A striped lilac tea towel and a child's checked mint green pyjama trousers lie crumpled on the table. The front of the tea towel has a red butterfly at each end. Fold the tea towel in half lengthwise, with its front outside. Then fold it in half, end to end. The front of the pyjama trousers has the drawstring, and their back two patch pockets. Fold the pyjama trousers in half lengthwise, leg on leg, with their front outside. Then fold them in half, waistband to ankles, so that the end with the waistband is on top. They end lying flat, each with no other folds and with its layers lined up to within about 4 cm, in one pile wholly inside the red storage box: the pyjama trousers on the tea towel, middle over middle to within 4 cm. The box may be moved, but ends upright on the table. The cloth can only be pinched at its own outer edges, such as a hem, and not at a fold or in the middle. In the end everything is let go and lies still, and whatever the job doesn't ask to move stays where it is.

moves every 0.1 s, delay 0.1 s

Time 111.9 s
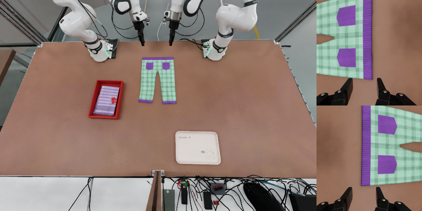C570 R464703462515593466501466406046e363567479 L521703463487593467500534594045e625573494

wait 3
R500500499501502500500e501499498
R501500495504508498500e503498493
R503501490508518496500e506497486
R504503485513528494500e511496479
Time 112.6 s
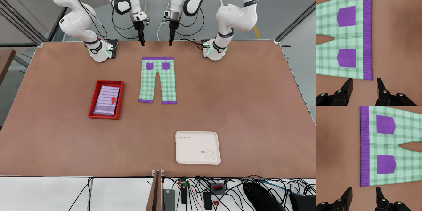C570 R465701459514594468491469405046e363567478 L521703463487593467500534594045e625573494

R504508481517538494500e516495471
R502514477520546494500e523495464
R500522473522552495500e530496458
R498530470522556496500e537497454
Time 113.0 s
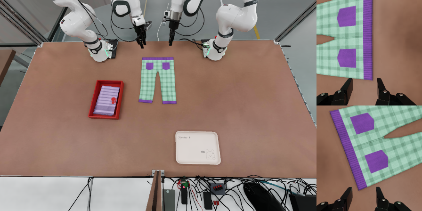C570 R465700449510597478447487417046e364566471 L521703463487593466500534594045e625573495

R496537466521558498500e541499453
R494540464519558499500e543502455
R492542462517556501500e543504459
R490541463513552502500e541506464
